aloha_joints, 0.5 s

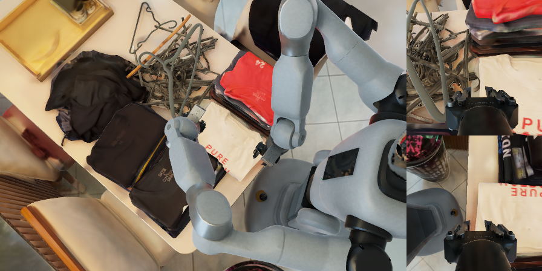R joints -141 -76 69 129 116 -24 35, 251 -39 48, 13 14 -98, 95 -31 8, 35. L joints 156 80 -81 -67 -63 11 35, 525 -121 51, 1 -49 -87, -97 22 -13, 35. Camera 371 269 1335, 8 -25 -97, -94 -34 1
[2.724, 1.405, -1.422, -1.167, -1.092, 0.190, 0.606, 0.34, -2.457, -1.327, 1.210, 2.254, 2.019, -0.419, 0.619, 0.34]

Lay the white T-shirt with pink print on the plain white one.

[2.689, 1.386, -1.425, -1.200, -1.102, 0.209, 0.629, 0.34, -2.400, -1.310, 1.236, 2.285, 2.064, -0.452, 0.613, 0.34]
